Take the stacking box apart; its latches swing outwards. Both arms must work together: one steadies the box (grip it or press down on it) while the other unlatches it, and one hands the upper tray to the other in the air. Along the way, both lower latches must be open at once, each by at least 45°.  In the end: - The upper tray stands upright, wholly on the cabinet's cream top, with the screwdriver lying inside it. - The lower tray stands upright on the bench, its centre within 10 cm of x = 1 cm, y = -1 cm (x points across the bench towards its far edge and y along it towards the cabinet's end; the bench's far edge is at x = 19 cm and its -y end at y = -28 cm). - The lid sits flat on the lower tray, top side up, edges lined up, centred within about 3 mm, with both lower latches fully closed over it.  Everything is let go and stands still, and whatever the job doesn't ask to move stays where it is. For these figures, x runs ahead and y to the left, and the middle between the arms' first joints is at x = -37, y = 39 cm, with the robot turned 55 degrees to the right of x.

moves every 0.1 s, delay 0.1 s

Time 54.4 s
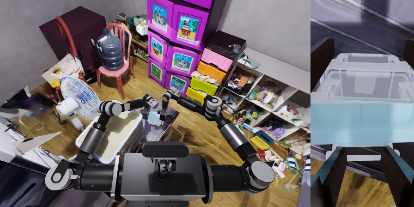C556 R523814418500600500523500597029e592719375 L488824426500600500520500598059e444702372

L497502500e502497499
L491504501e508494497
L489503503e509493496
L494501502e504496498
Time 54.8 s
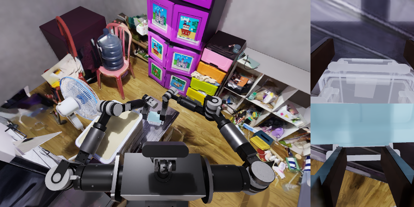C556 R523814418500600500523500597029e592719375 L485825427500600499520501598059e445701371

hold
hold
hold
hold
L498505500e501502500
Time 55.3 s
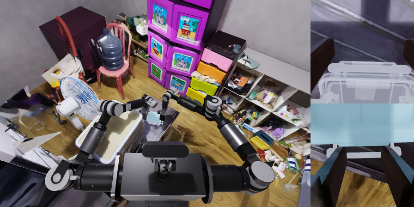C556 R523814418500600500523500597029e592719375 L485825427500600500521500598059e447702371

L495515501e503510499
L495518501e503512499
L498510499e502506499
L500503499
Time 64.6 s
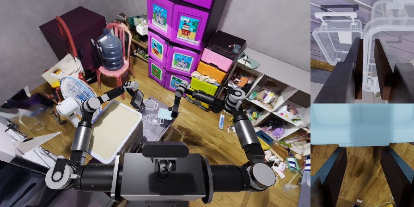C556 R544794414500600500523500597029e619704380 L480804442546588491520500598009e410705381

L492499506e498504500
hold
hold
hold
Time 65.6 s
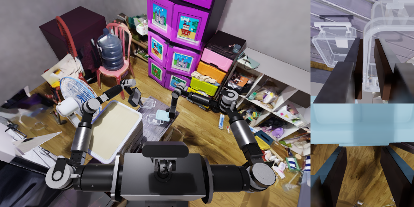C556 R537806415501600497523503597029e608709379 L478804444546588491519500598009e409707381

R469539507501499500490e452519489
R470532508502498500490e456517488
R475522507502498500490e464514488
R484512504e479508492
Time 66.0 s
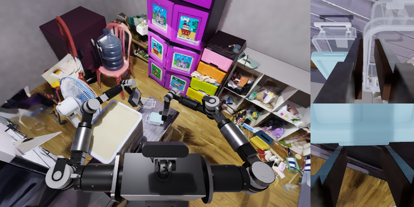C556 R525819419500600499521500598029e591715375 L478804444546588491519500598009e409707381

R494505501e493502497
R498501500
R500500500
hold
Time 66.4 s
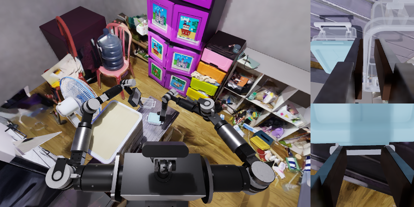C556 R523820419500600500520500598029e587717373 L478804444546588491519500598009e409707381

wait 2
R500502499e504502501
R499506498e506510501
R499509498e507516500
R499507498e506513500
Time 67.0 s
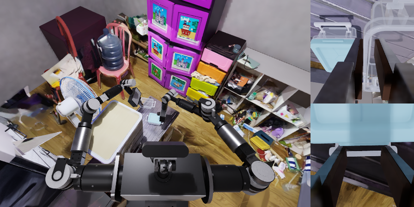C556 R523822419501600500520500598029e587720373 L478804444546588491519500598009e409707381

R500503499e505505501
hold
hold
hold
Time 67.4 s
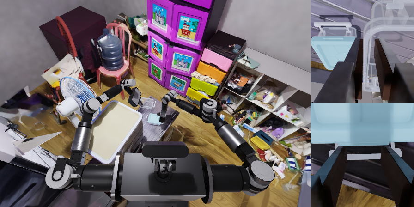C556 R523823419500600500520500598029e588723373 L478804444546588491519500598009e409707381

hold
R500500500501500501514
R500500500501500501512
R501500500500500500508
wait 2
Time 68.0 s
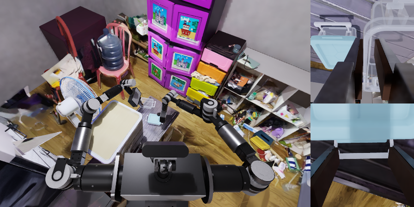C556 R523823419500600500520500598042e589723373 L478804444546588491519500598009e409707381

hold
hold
hold
hold
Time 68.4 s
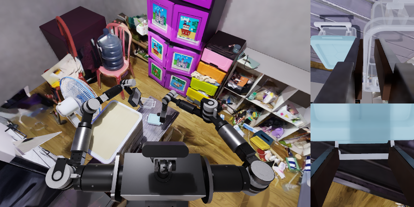C556 R523823418500600500520500598042e591720374 L478804444546588491519500598009e409707381

R502482499499500500500e506491503
R508439498e523472511
R514404499e536457514
R513415502502500500500e530463510
R506461503e513483504
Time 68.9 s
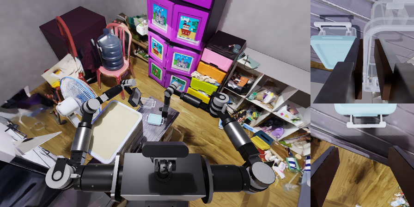C556 R528793417500600500520500598042e599711377 L478804444546588491519500598009e409707381

R501492502
hold
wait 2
R500502501e501501500
R501505503503502500500e502503500
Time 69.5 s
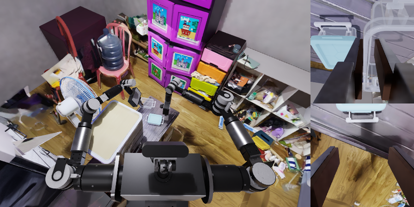C556 R528791418500600500520500598042e601708378 L478804444546588491519500598009e409707381

R501510507506504499500e503504501
R502514510508506499500e502506500
R501518512510507500500e504509500
R500520515512508501500e504511500
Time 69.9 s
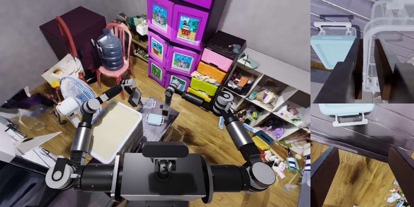C556 R528796422501599513529488595042e603711378 L478804444546588491519500598009e409707381

R498521515513508502500e504512500
R495521514514508503500e504513500
R491520513515507505500e505514500
R487519510515506508500e507515500
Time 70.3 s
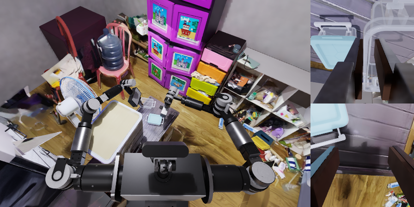C556 R526805429499594534541470586042e605716378 L478804444546588491519500598009e409707381

R483518506514505511500e508515499
R479516501513504513500e508516499
R475514495512502515500e508516499
R471512488510500517500e508516498
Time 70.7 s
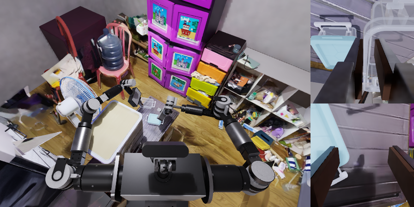C556 R516811430483583553554463576042e608723378 L478804444546588491519500598009e409707381

R469510481507498518500e507516498
R468508474504497518500e507516498
R469507468502496518500e506515497
R470505463500495518500e506514497
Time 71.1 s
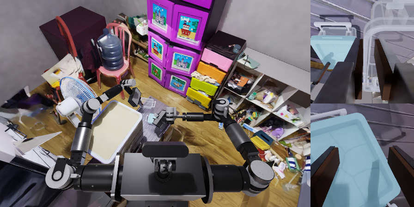C556 R502814420459571558560473575042e611729377 L478804444546588491519500598009e409707381

R472504460498494516500e506513497
R475503459496494515500e505512497
R479502461495494513500e505510498
R484501464496494511500e505509498
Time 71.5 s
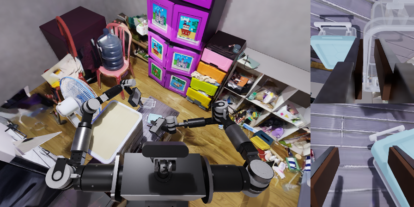C556 R490815403439562550557491581042e613734376 L478804444546588491519500598009e409707381

R488500470496495508500e504507498
R492500477497497506500e502505499
R495500487498498504500e501503499
R498501495e501501500
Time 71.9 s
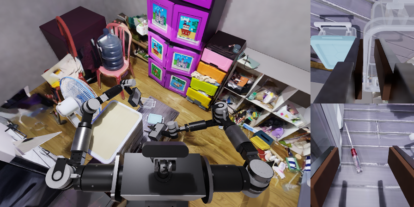C556 R486815393430557544553500585042e614736375 L478804444546588491519500598009e409707381

hold
hold
hold
hold
R500500500500500500481
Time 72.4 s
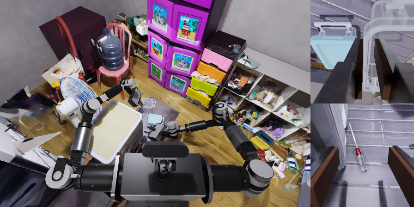C556 R486815393430557543553500585042e614736375 L478804444546588491519500598009e409707381

R500499500500500500481
R500500500500500500491
hold
hold
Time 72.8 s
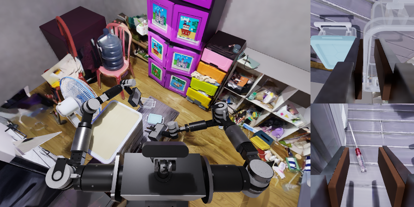C556 R486815393430557543553500585024e613737375 L478804444546588491519500598009e409707381

hold
R495509503e494504498
R485529508500497500500e483514494
R479542510500495499500e477520490
R484535508500496499500e480517491
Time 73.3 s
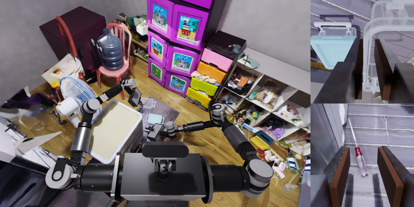C556 R481826396429557541550500587023e610740374 L478804444546588491519500598009e409707381

R493515503e491508496
R499503500
hold
hold
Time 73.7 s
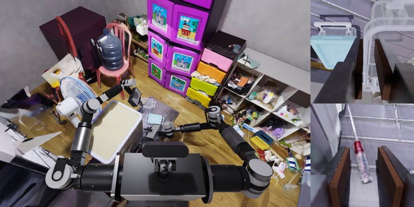C556 R479829397428558539548500588023e606743372 L478804444546588491519500598009e409707381

hold
R500501500500500500495
R500502500500500500495
R500503500500500500492
R500502500500500500492
R500500500500500500493
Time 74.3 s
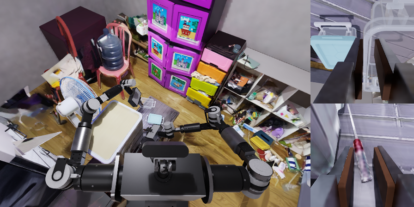C556 R479830397428558539548500588015e607744372 L478804444546588491519500598009e409707381

R500500500500500500494e503507498
R499500500500500500495e504508497
R500501500500500500495
R500500500500500500495
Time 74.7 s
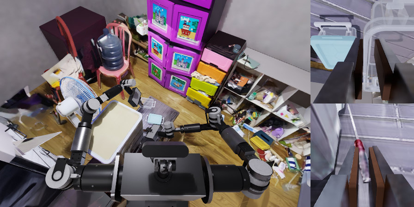C556 R479830397428557539548500588008e607745371 L478804444546588491519500598009e409707381

R500500500500500500495
R500500500500500500495
R501497501500500500506e502500500
R501492502e502494503
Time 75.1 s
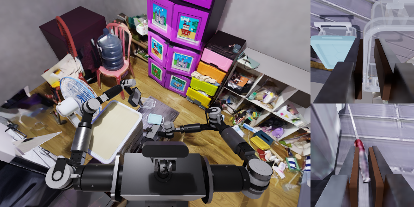C556 R479830397428558539548500588008e607745371 L478804444546588491519500598009e409707381

R500490502e501492504
R500495501e500496502
hold
hold
